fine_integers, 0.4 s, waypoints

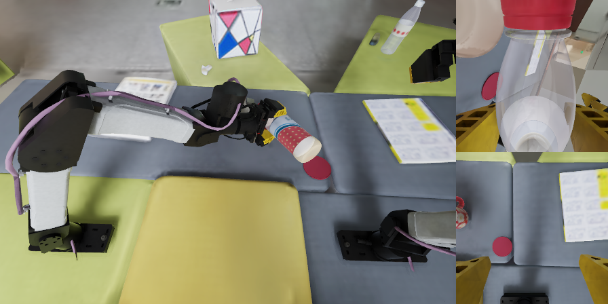R 277 -444 318, 45 1 -89, 1 -100 0, 94. L 294 -145 155, 30 -90 -31, 31 -22 92, 65. Camera -79 -18 573, 54 2 -84, 3 -100 -1
27694,-44392,31838,-30504,-138,-7297,9440,29427,-14482,15503,18173,5181,623,6483

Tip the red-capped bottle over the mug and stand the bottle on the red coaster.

27697,-44392,31846,-30502,-141,-7302,9440,28985,-15910,18994,19273,2342,4151,2386
